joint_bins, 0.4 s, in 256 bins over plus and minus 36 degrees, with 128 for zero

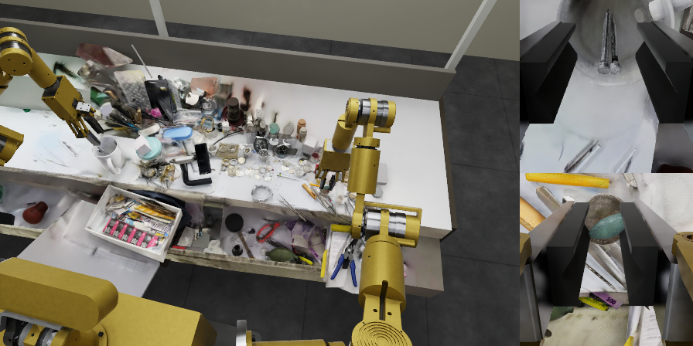R joints -32 71 88 -64 12 123 2, 554 -345 52, 1 0 -100, 7 -100 0, 16. L joints 2 54 -35 -73 -81 115 29, 510 398 146, 3 -15 -99, -98 -19 0, 33. Camera -43 -263 1099, 49 11 -87, 23 -97 0

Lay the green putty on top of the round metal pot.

125 128 128 128 128 125 128 7 128 128 128 128 128 128 128 96
